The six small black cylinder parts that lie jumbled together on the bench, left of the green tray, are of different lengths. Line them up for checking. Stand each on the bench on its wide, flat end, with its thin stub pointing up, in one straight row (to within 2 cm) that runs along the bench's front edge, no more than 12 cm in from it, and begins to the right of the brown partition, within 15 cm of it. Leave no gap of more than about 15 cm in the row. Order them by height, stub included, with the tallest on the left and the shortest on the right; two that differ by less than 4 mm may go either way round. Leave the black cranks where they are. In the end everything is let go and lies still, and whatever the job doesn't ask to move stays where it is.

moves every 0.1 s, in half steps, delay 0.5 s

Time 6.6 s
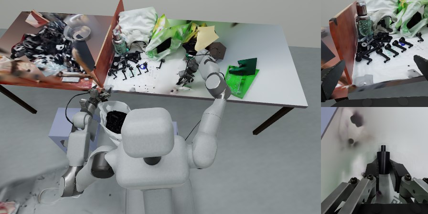C561 R531784458456590496467488593020e572685378 L402740425521524595598499478100e381755268

R492502485517502444500
R493506489519504440500
R497510490519504442500
R501512490516504445500e422488511
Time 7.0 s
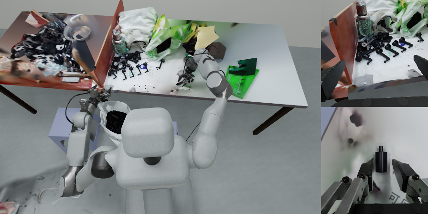C561 R532781459466594501468487594032e572679377 L402740425521524595598499478100e381755268

R501510494512502461500e450508510
R491512495506502479500
R498508496503502488500
R500506498
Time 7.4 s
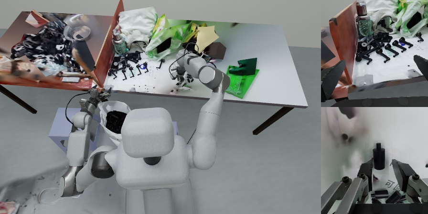C561 R532781459506599516468487594032e561664376 L402740425521524595598499478100e381755268

R506502501
R504502502
hold
hold
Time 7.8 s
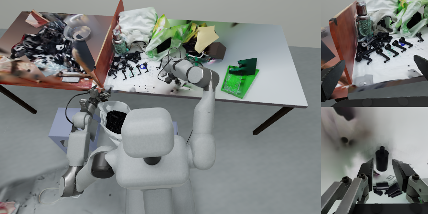C561 R531782458531592523467488593032e550663378 L402740425521524595598499478100e381755268

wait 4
R500504502500496500500
R500508502500492500500
R500508498498494500478
R500504496498498500478e518512502
R500502498500500502485e518510502
R494502497500502504492
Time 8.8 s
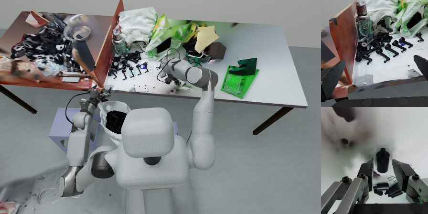C561 R532782458532592524466488593032e549663378 L402740425521524595598499478100e381755268

R494500497498500502492
R494502497498500500492
R496502498
hold
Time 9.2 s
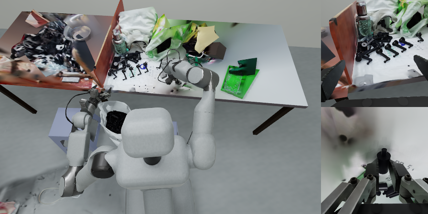C561 R533783459532591525463488592019e551664378 L402740425521524595598499478100e381755268

hold
hold
R500492498
R500482498
